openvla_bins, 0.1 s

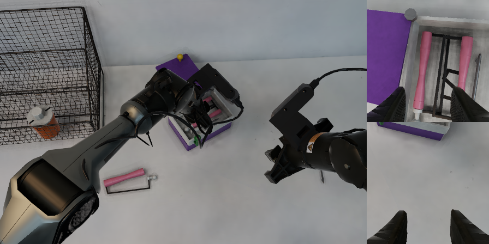R 180 50 658, -22 5 97, 73 -65 20, 34. L 25 -40 816, 21 8 98, 62 76 -19, 34. Camera 783, 0 -49 -87

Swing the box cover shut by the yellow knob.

128 128 128 128 128 128 85 123 114 135 142 137 111 86
